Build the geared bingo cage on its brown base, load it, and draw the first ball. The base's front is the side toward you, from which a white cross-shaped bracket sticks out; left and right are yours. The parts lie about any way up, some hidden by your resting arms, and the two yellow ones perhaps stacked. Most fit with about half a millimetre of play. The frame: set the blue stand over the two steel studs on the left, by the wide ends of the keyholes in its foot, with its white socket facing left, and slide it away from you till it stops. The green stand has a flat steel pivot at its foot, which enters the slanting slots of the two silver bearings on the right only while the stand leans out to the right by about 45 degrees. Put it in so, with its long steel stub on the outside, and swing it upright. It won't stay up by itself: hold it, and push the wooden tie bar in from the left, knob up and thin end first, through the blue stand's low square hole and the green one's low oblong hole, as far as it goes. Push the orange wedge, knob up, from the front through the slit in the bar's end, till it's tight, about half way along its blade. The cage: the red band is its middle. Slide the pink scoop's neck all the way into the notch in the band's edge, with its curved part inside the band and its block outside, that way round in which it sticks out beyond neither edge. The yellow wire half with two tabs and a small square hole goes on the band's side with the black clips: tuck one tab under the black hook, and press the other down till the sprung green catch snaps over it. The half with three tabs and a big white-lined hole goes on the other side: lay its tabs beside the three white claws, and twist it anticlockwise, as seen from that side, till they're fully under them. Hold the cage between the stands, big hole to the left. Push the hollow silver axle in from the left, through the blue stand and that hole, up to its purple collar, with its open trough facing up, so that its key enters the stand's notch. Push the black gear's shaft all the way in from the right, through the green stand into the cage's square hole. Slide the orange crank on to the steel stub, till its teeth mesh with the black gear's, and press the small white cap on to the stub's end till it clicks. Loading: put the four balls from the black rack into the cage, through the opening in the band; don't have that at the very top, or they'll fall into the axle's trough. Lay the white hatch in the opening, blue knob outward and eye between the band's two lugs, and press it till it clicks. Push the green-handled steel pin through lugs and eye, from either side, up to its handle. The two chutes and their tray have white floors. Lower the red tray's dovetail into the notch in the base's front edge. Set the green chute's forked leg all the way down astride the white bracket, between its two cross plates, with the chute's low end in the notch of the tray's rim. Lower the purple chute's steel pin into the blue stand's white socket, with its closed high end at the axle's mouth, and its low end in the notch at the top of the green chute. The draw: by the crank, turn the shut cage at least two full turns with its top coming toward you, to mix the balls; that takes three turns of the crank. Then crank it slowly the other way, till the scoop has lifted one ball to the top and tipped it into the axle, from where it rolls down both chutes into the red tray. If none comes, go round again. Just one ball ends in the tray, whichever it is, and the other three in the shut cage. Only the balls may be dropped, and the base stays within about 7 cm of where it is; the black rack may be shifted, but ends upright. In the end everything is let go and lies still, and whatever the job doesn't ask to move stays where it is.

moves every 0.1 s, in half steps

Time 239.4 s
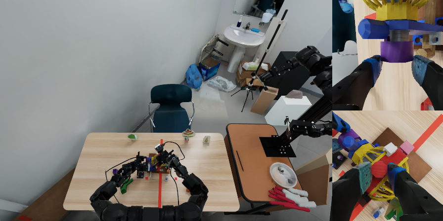C552 R477773367454576547576506564016e535741300 L455788365550563559494571430035e403738291

L518502495
L518502495
L516502496
L513504495
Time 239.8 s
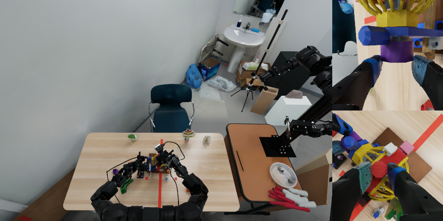C552 R477773367454576547576506564016e535741300 L457788365550563559494571430035e404739292

L512502496e498496505
L500500500
L500500500500500500490
hold
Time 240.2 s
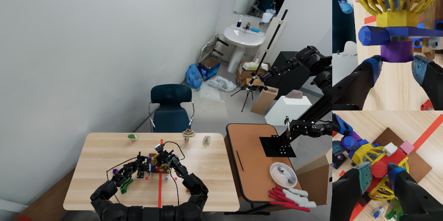C552 R477773367454576547576506564016e535741300 L457788365550563559494571430035e403738292

L504500500
hold
L502504499498500501490
L504504498
L506506494
L505506497
L505504502
L506500503
L506498503502500499490
L500500500500500500490
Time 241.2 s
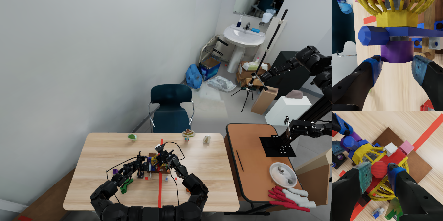C552 R477773367454576547576506564016e535741300 L457788365550563559494571429035e403738292

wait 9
L499500498503500501490
L496502497505500502490
L497502499507500501490
L500502500507500501490
L501500502500500500490
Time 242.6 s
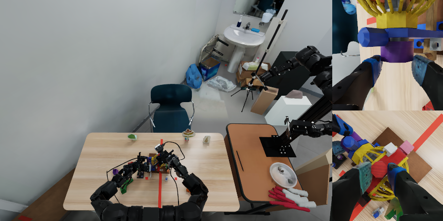C552 R477773367455576547576506564016e535741300 L457788365550561561494573432035e403738292

L501500502496498500490
L501498502492498502490
L503500501492500502490
L506500499
